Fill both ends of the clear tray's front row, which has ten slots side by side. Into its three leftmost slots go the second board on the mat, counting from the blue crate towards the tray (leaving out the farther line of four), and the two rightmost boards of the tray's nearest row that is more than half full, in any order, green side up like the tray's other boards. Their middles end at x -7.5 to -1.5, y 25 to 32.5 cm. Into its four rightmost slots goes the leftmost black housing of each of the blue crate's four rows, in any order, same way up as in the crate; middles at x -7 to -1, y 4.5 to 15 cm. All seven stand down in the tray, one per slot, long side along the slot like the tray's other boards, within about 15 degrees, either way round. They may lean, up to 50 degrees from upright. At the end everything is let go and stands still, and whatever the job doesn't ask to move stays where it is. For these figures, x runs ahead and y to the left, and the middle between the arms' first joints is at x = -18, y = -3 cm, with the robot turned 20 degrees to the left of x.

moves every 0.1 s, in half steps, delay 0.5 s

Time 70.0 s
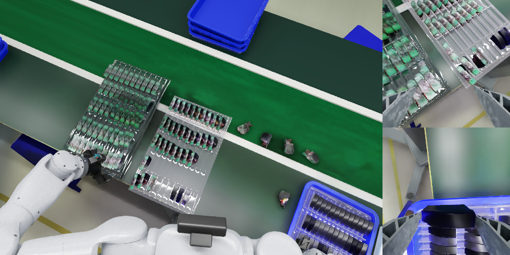C570 R601790229493599508554497584065e588676169 L422769309536591523554500416082e396659236

R421496616495498526490
R410498610498498519490
R389498590502492508490
R381500574505488495490
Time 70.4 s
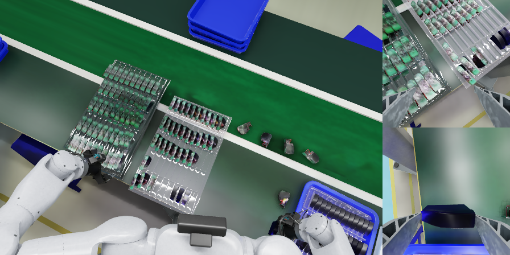C570 R589789252465594503556518581065e609691183 L422769309536591523554500416082e396659236

R370498543506484482490
R375502520508480470490
R370508494510476461490e447448750
R361512474511472457490e402500749
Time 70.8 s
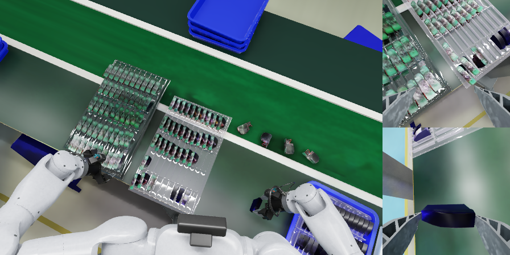C570 R571789275449586501554532578065e624698209 L422769309536591523554500416082e396659236

R350510460509472457490e352536746
R343508459510472455490e296556734
R344510461511472457490e259560697
R346512463511472459490e236554649
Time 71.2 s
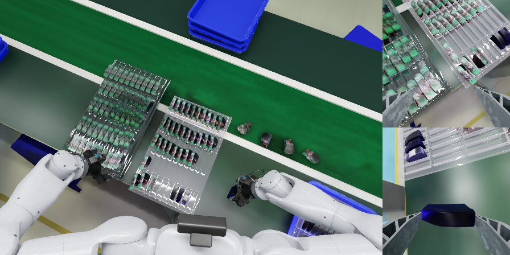C570 R550789286457590504555523580065e629687242 L422769309536591523554500416082e396659236

R380534469508476472490e289554582
R415554478507482484490
R464556487503494493490
R485550489
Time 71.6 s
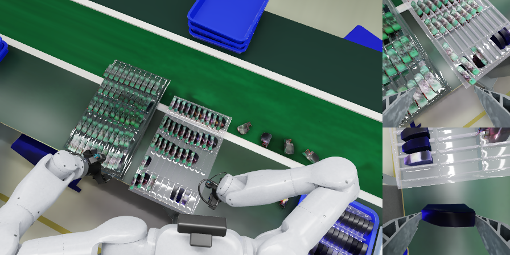C570 R527791284488599509550498586065e604690285 L422769309536591523554500416082e396659236

R499528494
R499508494
hold
hold
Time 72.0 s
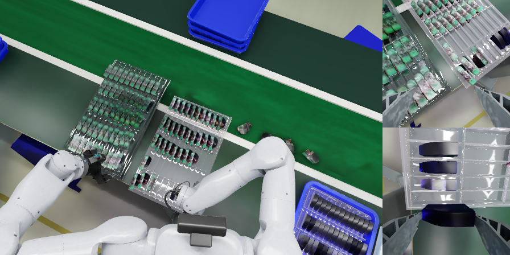C570 R508798281505599514539485591065e569699302 L422769309536591523554500416082e396659236

R498512498
R497522497
R499524496
R499522496
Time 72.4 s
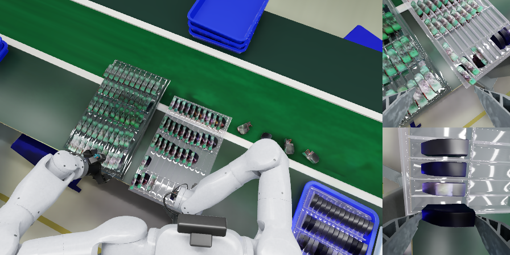C570 R507804280506599514538485591065e566704302 L422769309536591523554500416082e396659236

R500520498
R500518498
R500516498
R500514498
R500508498
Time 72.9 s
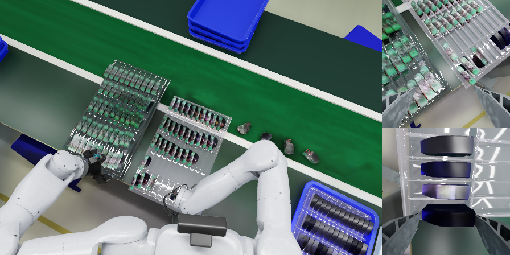C570 R506808280505599514538485591065e565706301 L422769309536591523554500416082e396659236

hold
hold
hold
R500500498502500500514
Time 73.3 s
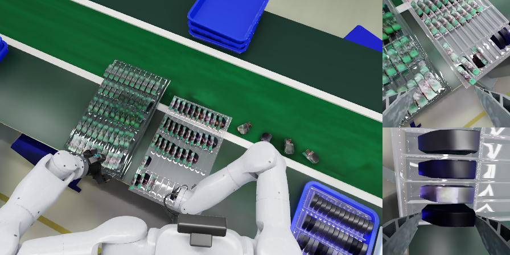C570 R506811280506599514538485591065e565708301 L422769309536591523554500416082e396659236

R500500498502500500508
hold
hold
hold
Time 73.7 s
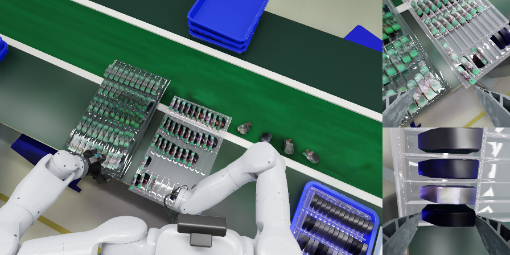C570 R506812279506599514538485591065e564709301 L422769309536591523554500416082e396659236

hold
R500486500
R500474500
R497450505
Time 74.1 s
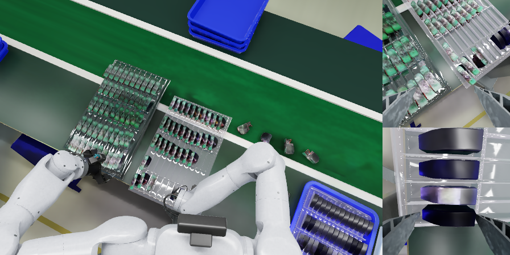C570 R506812279506599515538484591073e564709301 L422769309536591523554500416082e396659236

R499434506
R503410516
R512394524
R516402535
R521416538e538414494
R517440531e529430492
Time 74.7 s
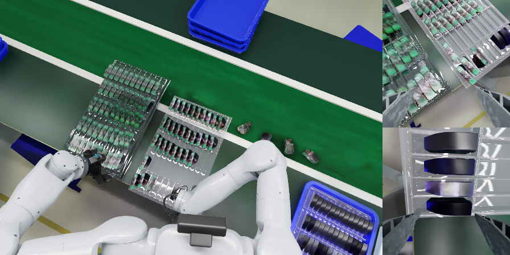C570 R507805278506599514538485591073e565705301 L422769309536591523554500416082e396659236

R510458526
R505480513
R499492506
R498496502
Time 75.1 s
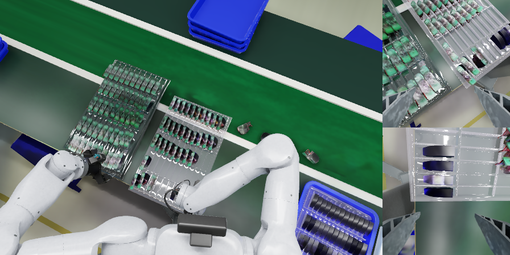C570 R510786281506599513537485592073e571691302 L422769309536591523554500416082e396659236

R498496502
hold
hold
hold
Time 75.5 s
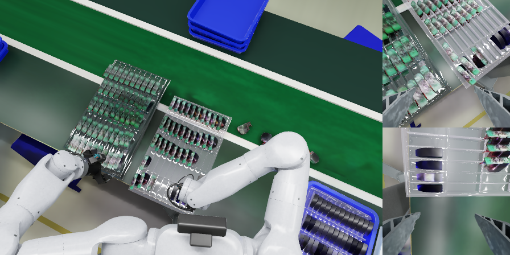C570 R512780285506599515538484591073e575683301 L422769309536591523554500416082e396659236

hold
hold
hold
hold
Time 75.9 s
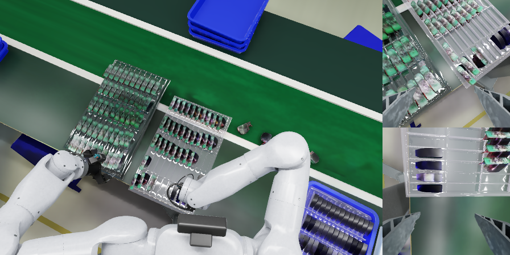C570 R512779285506599515538484591073e575683301 L422769309536591523554500416082e396659236

hold
hold
hold
hold
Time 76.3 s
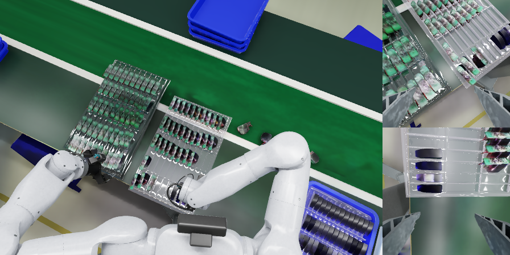C570 R512779285506599515538484591073e575683301 L422769309536591523554500416082e396659236

hold
hold
hold
hold
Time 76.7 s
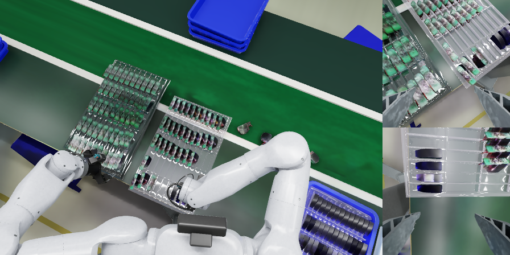C570 R512779285506599515538484591073e575683301 L422769309536591523554500416082e396659236

done
